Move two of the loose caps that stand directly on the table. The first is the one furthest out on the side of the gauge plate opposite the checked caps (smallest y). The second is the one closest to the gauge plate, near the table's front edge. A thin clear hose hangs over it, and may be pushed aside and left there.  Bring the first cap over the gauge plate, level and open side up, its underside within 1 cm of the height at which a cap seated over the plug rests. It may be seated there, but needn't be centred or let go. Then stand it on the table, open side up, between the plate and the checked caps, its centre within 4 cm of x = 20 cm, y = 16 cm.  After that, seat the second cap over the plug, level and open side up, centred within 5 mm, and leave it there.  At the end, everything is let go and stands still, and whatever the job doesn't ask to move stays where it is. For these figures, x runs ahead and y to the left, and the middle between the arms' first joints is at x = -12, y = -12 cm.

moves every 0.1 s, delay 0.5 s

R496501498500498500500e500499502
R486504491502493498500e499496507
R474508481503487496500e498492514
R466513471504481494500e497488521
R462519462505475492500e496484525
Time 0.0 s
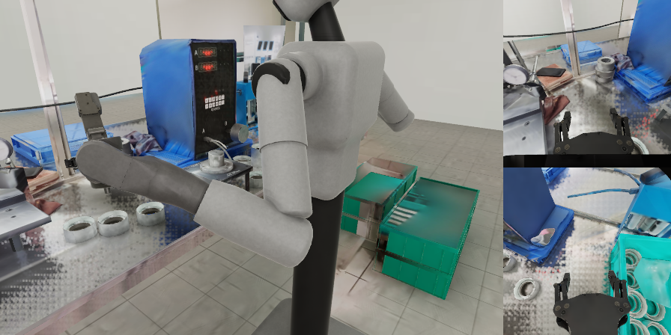C522 R535562603422559522525497597072e628564535 L405566431449528582585501553073e513577371

R464525455505472490500e495481528
R472532452505471489500e495477529
R482537450505471488500e495475527
R495540451503472486500e495473526
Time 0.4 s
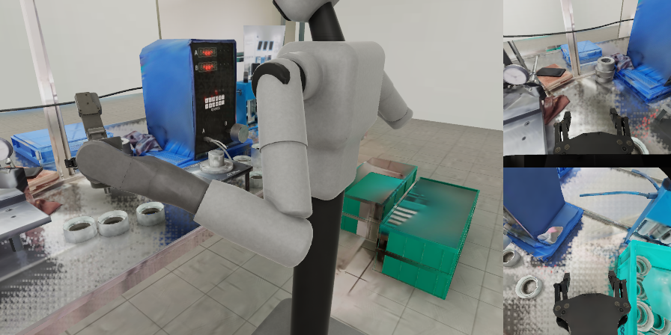C522 R526565596422562510507492599072e627561540 L405566431449528582585501553073e513577371

R506540456503473486500e494472524
R515539464503476486500e495472520
R522536471501480487500e496474517
R523529478501484489500e497478512
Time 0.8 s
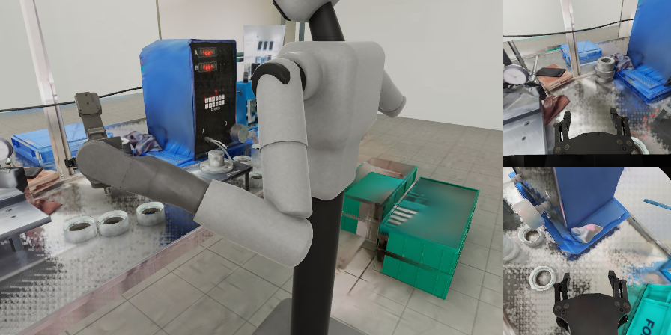C522 R514577576433573485464487593072e626553550 L405566431449528582585501553073e513577371

R521521485500488491500e497484509
R514512492500493494500e498490505
R505505499500498498500e499495502
hold
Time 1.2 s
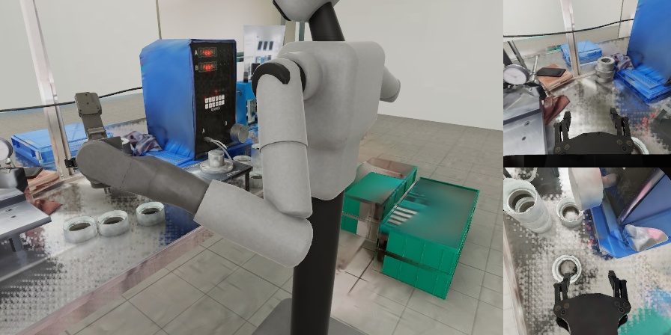C522 R519593559457584467432494573072e624543558 L405566431449528582585501553073e513577371

hold
hold
hold
R501505499
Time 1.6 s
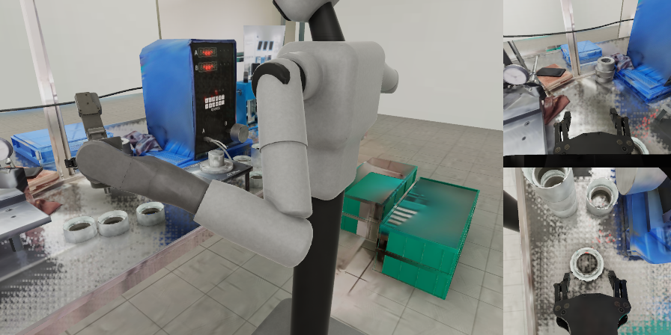C522 R524599555469588463424500565072e623537561 L405566431449528582585501553073e513577371

R501510498
R501512498e500487504
R501511498e499482507
R503510501
R501508499
R499507499e497494503
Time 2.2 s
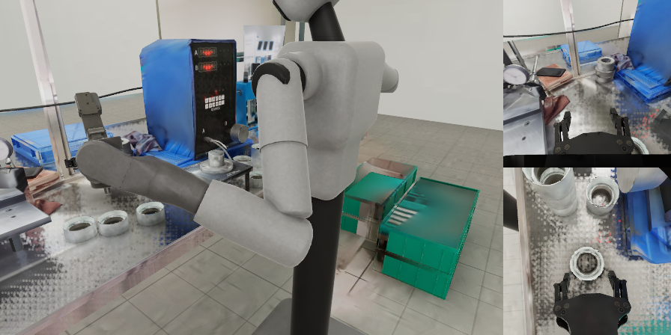C522 R525601555468588463424500565072e623536561 L405566431449528582585501553073e513577371

R498507499e497493504
R500506501
R498504499
R497503498
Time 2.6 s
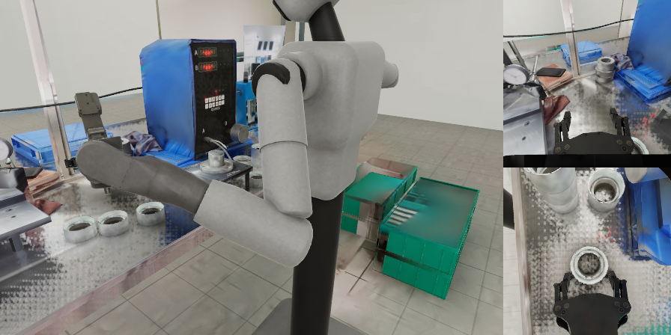C522 R525605555469588463424500565072e623533563 L405566431449528582585501553073e513577371

R496502496
R497501496e497498503
R497501496e497496503
R497501497
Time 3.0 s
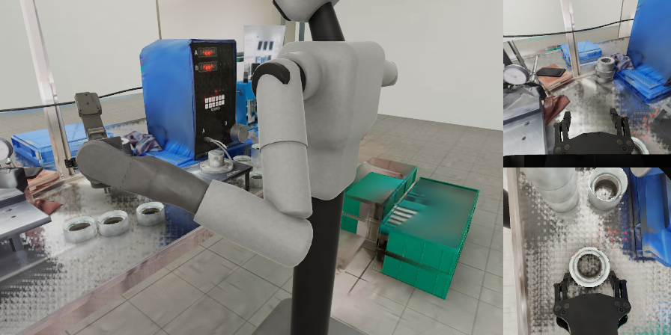C522 R525607554469588463424500565072e622532563 L405566431449528582585501553073e513577371

R498501498
R498500497
R497501496
R496501495
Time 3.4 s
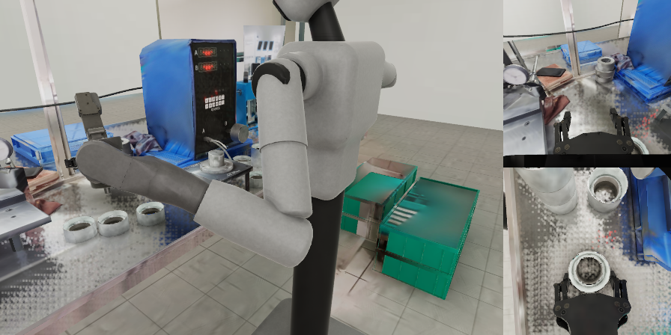C522 R523608553469587463424501566072e621533564 L405566431449528582585501553073e513577371

R497501495e497499502
R497501496e497498503
R497501497
R497500498501500500460
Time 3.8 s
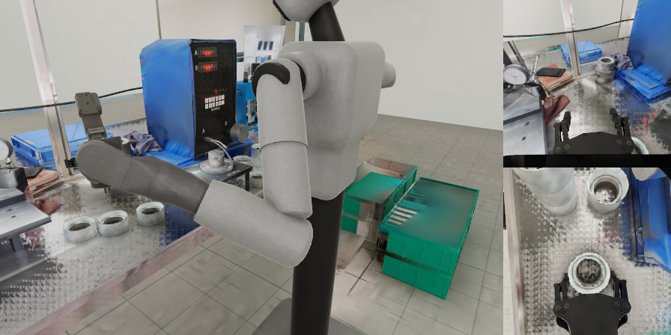C522 R523609552468588464425500566072e621534564 L405566431449528582585501553073e513577371

R499499498500500500460
R499499499500500500460
R499499499500500500460
R499499499500499500460
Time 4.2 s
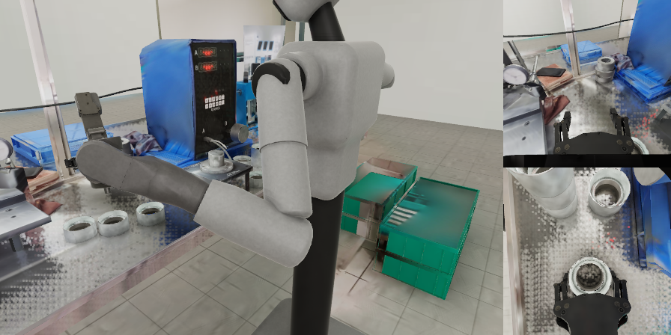C522 R522609551469588463424500566072e620534564 L405566431449528582585501553073e513577371

hold
hold
hold
hold
